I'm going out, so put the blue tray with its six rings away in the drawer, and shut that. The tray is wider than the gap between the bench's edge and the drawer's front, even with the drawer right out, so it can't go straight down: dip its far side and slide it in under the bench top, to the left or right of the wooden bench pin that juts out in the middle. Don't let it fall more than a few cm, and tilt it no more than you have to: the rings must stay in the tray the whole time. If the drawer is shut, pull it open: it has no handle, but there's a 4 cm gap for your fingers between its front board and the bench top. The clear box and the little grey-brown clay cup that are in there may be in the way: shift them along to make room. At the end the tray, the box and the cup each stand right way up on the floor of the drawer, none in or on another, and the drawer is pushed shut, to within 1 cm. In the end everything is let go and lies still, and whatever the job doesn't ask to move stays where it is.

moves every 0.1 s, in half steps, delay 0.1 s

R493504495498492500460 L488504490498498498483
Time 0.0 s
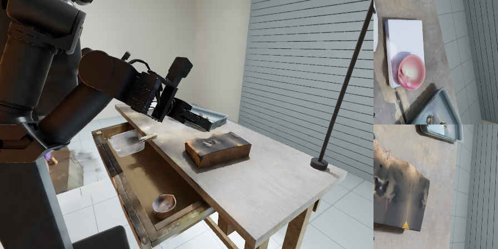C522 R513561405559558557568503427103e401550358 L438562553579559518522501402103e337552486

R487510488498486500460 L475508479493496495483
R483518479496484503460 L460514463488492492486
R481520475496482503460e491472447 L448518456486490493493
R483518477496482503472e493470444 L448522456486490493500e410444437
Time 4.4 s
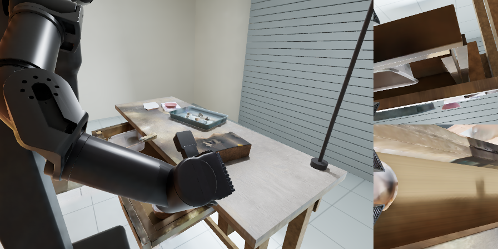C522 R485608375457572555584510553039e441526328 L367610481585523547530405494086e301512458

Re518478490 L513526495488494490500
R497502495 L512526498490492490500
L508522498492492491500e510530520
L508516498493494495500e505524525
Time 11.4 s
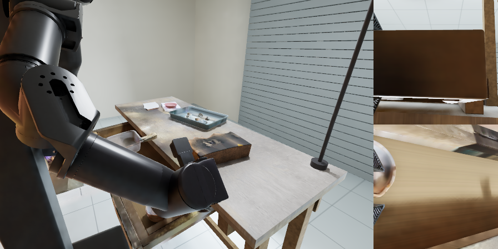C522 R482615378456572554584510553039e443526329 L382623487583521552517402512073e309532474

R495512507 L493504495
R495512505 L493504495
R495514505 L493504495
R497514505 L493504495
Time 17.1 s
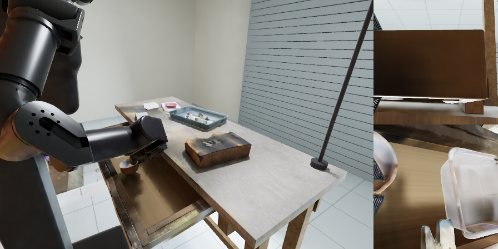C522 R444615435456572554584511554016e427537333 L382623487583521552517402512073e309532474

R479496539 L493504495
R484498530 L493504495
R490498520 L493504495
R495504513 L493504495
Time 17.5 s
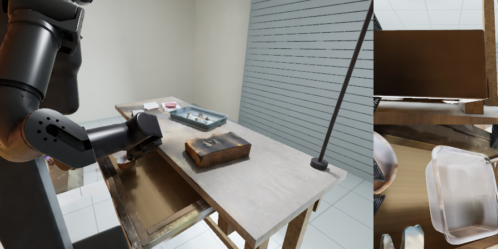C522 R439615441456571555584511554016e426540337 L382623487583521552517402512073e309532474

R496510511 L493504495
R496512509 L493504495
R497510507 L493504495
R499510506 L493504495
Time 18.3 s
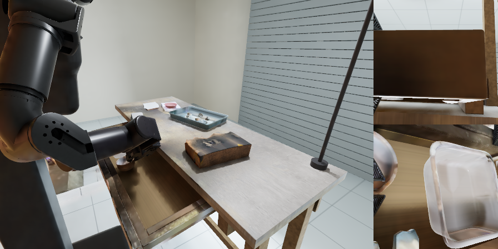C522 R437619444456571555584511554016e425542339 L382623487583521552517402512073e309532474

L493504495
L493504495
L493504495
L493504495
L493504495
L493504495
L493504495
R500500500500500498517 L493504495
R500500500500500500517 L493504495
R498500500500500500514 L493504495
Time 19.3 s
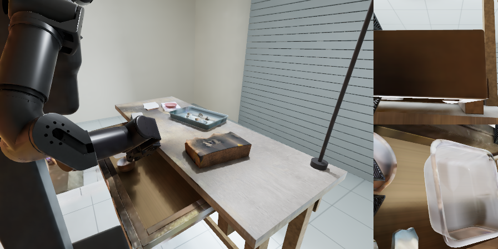C522 R438619445456571555584510554022e425542340 L382623487583521552517402512073e309532474

R500500498500500500506 L493504495
L493504495
L493504495
L493504495
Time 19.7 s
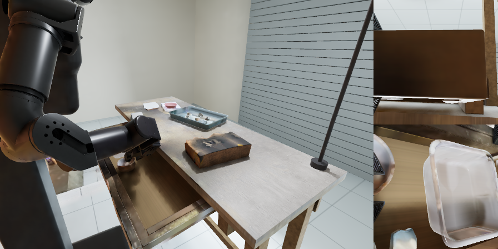C522 R438619445456571555584510554032e426541339 L382623487583521552517402512073e309532474

L493504495
R508478490 L493504495
R516456480 L493504495
R519440461502500498500 L493504495
R515434446501498496500 L493504495
R511426436502494491500 L493504495
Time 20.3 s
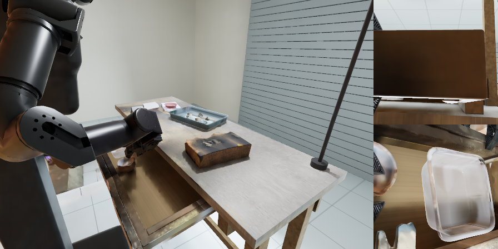C522 R440609439457571555584509554032e426536333 L382623487583521552517402512073e309532474

R510420437504492489500 L493504495
R513410465506492489500 L493504495
R517402494504492489500 L493504495
R531424524504492489500 L493504495
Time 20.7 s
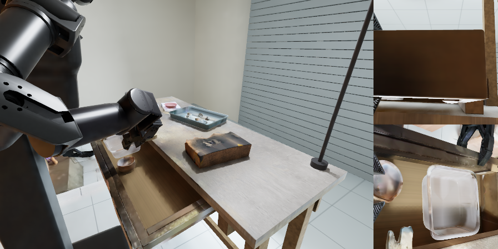C522 R443592431459572555581501559032e428525323 L382623487583521552517402512073e309532474

R545452540506494491500 L493504495
R550464547506496491500 L493504495
R553478550505496493500 L493504495
R554490554503496493500 L493504495
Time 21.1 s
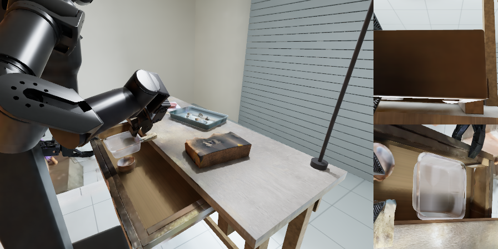C522 R451582438460573556578495562032e435527327 L382623487583521552517402512073e309532474

R558498555503496493500 L493504495
R556496556505496493500 L493504495
R558496555505496493500 L493504495
R556496556505496493500 L493504495
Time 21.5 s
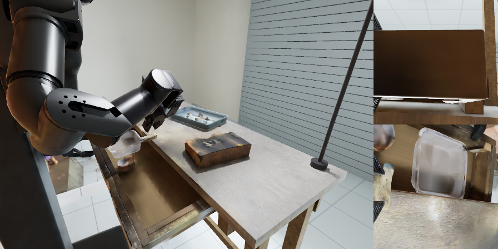C522 R462582448462573556576491564032e443534336 L382623487583521552517402512073e309532474

R536498536 L493504495
R534498536501498496500 L493504495
R546500544501496496500 L493504495
R556496556505496495500 L493504495
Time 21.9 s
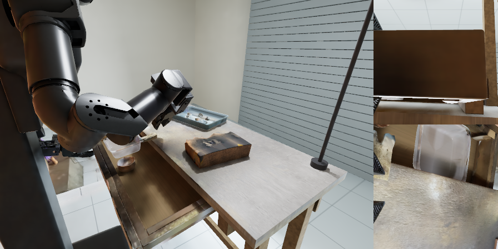C522 R470582456463574556574487566032e449537345 L382623487583521552517402512073e309532474

R536496536 L493504495
R533498534501498496500 L493504495
R544500544501496496500 L493504495
R554498554503496493500 L493504495
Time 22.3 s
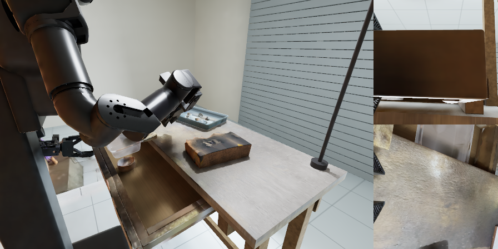C522 R477582462464574557573485567032e454539353 L382623487583521552517402512073e309532474

R535498534 L493504495
R533496534504496497500 L493504495
R544500544503496495500 L493504495
R554498554503496493500 L493504495
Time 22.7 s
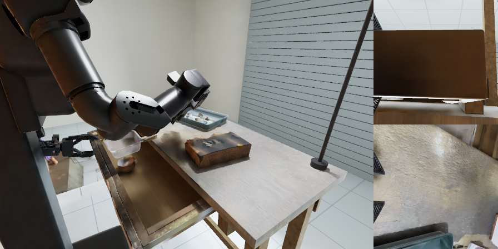C522 R485582470464574557571481568032e459539362 L382623487583521552517402512073e309532474

R533496534 L493504495
R530496528 L493504495
R533500532502498498500 L493504495
R534498536 L493504495
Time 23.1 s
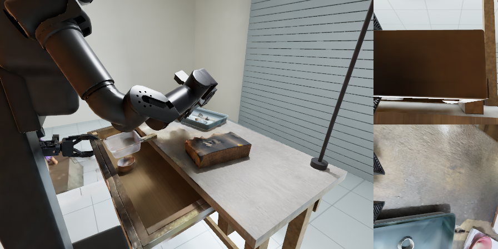C522 R494582479465574558569478569032e465538372 L382623487583521552517402512073e309532474

R528498529501498496500 L493504495
R523498524 L493504495
R515498515 L493504495
R513498512 L493504495
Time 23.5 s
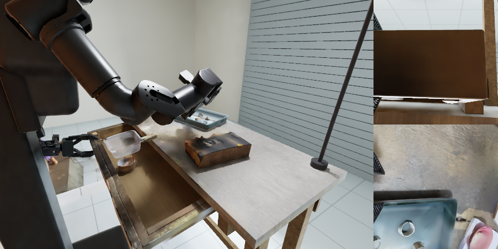C522 R498582484466574558567476570032e468536378 L382623487583521552517402512073e309532474

R511500512502498498500 L493504495
R511500512 L493504495
R510500510 L493504495
R510498510 L493504495
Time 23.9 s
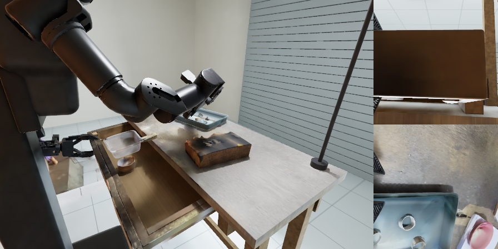C522 R501582486466574558567475570032e469535381 L382623487583521552517402512073e309532474

R510500510 L493504495
R510500510 L493504495
R506500507 L493504495
R501498504 L493504495
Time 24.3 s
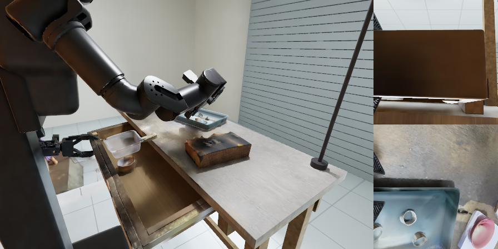C522 R502582487466574558567475570032e470534384 L382623487583521552517402512073e309532474

L493504495
L493504495
L493504495
L493504495
L493504495
L493504495
R495512513500498498500 L493504495
R491526524 L493504495
R489520518 L493504495
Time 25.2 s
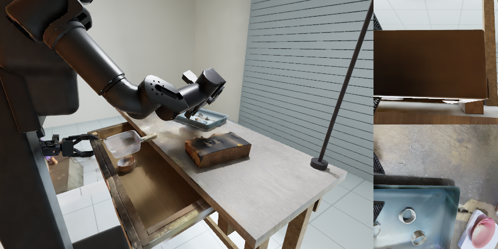C522 R502584489467574558566475571032e470534385 L382623487583521552517402512073e309532474

R492518512 L493504495
R495520513 L493504495
R490522512 L493504495
R493514507 L493504495
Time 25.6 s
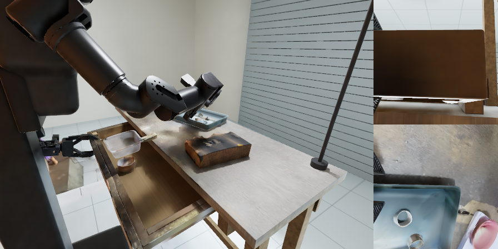C522 R501587492467574558566475571032e469535388 L382623487583521552517402512073e309532474

R495512507 L493504495
R495512507 L493504495
R495512507e507494503 L493504495
R497512505e508492500 L493504495
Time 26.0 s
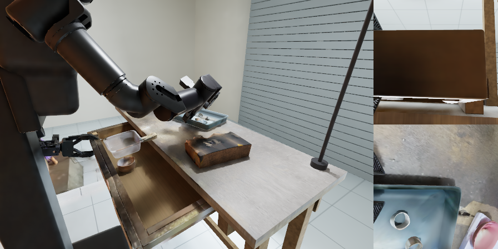C522 R499590495466574558566475571032e469535390 L382623487583521552517402512073e309532474

R498512502 L493504495
R497510505 L493504495
R497506505 L493504495
R498504500 L493504495
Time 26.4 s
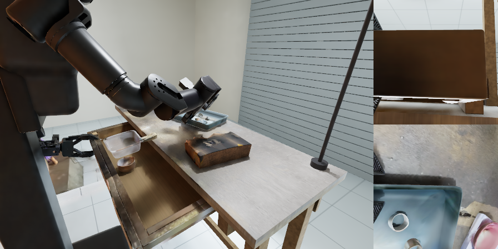C522 R498592496466574558566475571032e469534390 L382623487583521552517402512073e309532474

L493504495
L493504495
L493504495
L493504495
L493504495
L493504495
L493504495
R500500500500498500468 L493504495
R500500500500498500468 L493504495
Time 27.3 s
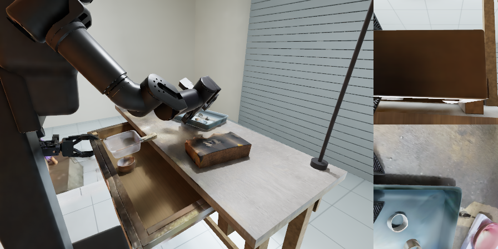C522 R498592496466574558566475571032e469534390 L382623487583521552517402512073e309532474

R500498500500500502478 L493504495
R498498502502500502495 L493504495
R498498502502500500495 L493504495
R500498502500500500495 L493504495
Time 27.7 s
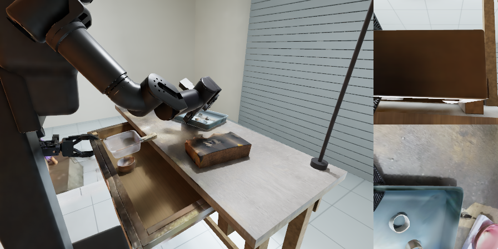C522 R498592496466574558566475571006e470534390 L382623487583521552517402512073e309532474

R498482500 L493504495
R498464498 L493504495
R491456496 L493504495
R486454493 L493504495
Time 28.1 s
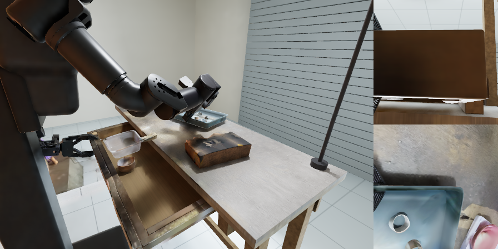C522 R498589495466575556566476572006e470534389 L382623487583521552517402512073e309532474

R489470494 L493504495
R496486501 L493504495
R501494504 L493504495
R503494504 L493504495
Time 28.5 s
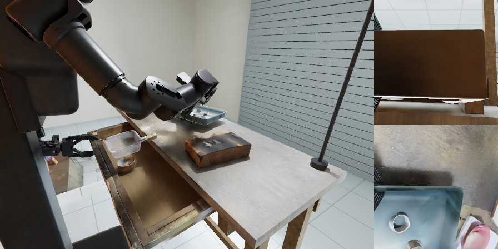C522 R496585493466575557566476571006e469535386 L382623487583521552517402512073e309532474

R503492504 L493504495
R503492504 L493504495
R503494504 L493504495
R502496502 L493504495
R500496502 L493504495
L493504495
L493504495
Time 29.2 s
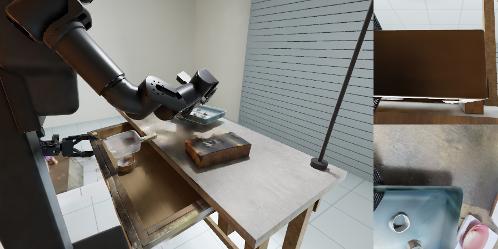C522 R496585494466574557566475571006e469535385 L382623487583521552517402512073e309532474

L493504495
L493504495
R487490476 L493504495
R472482453500504500495 L493504495
R461482439500506500495 L493504495
R457484437 L493504495
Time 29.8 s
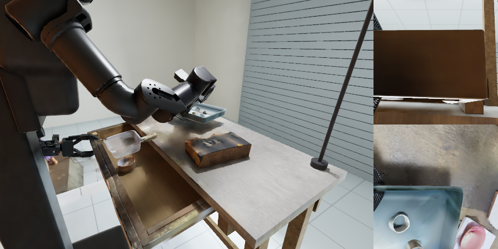C522 R493581488468574558567475570006e467536378 L382623487583521552517402512073e309532474

R459484441500504502495 L493504495
R461484441 L493504495
R459484437500504500495 L493504495
R461484439500506500495 L493504495
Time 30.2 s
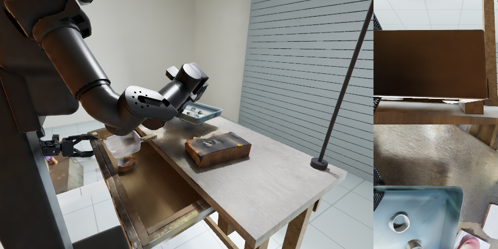C522 R485577477469574560569474568006e462538364 L382623487583521552517402512073e309532474

R460488437 L493504495
R460492435498504502495 L493504495
R462494436498504502495 L493504495
R464496434498504500495 L493504495
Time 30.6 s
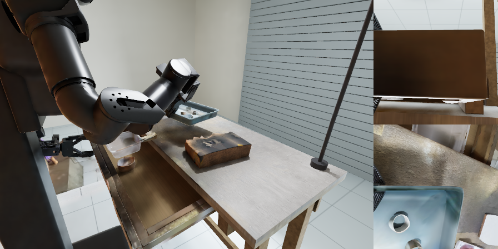C522 R478573464471573561572474565006e456536350 L382623487583521552517402512073e309532474

R466498432498504500495e454482434 L493504495
R466500432498504500495e452478436 L493504495
R464504432498504502495 L493504495
R465506430498504502495 L493504495
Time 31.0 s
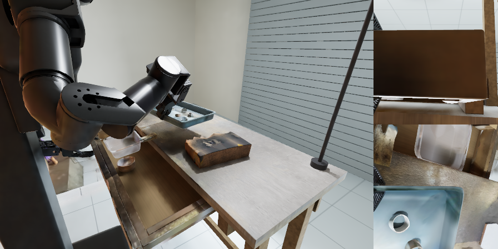C522 R473571453473573562573474563006e449532338 L382623487583521552517402512073e309532474

R465510430496504503495 L493504495
R465510430 L493504495
R465508428496504501495 L493504495
R465510428 L493504495
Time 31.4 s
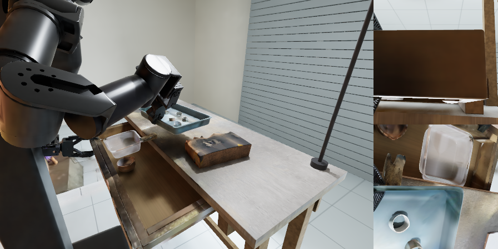C522 R466571439474574563575474561006e438523324 L382623487583521552517402512073e309532474

R461510428496504503495 L493504495
R463510428499504504495 L493504495
R465510428499504504495 L493504495
R467510427496506503495 L493504495
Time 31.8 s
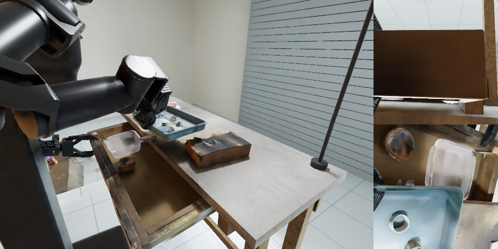C522 R461571427475574563576474560006e425517317 L382623487583521552517402512073e309532474

R467510427496506503495 L493504495
R466508432 L493504495
R467508429496504503495 L493504495
R469508427496506503495 L493504495
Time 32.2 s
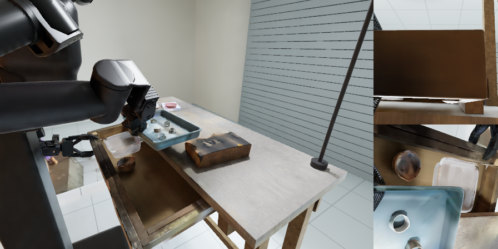C522 R455572414476574563578475558006e408513315 L382623487583521552517402512073e309532474

R467508429498506502495 L493504495
R467508429498506502495 L493504495
R467508427497506505495 L493504495
R467508429497506505495 L493504495
